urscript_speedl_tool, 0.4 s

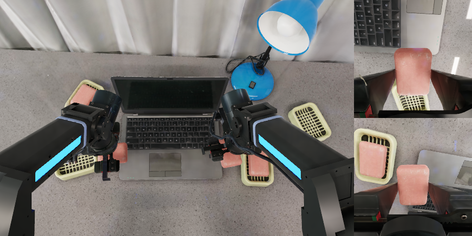R 157 747 185, -1 100 -1, -98 -2 -18, 55. L -161 747 184, 0 100 0, 7 0 -100, 55. Camera 844, 2 93 36, 100 -2 0

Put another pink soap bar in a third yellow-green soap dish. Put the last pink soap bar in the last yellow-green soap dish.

speedl(in_tool([0.037, -0.280, 0.005, 0.00, 0.01, -0.14]), a=5) # right
rq_move(210) # right
speedl(in_tool([-0.237, -0.017, 0.027, 0.00, 0.00, -0.44]), a=5) # left
rq_move(210) # left
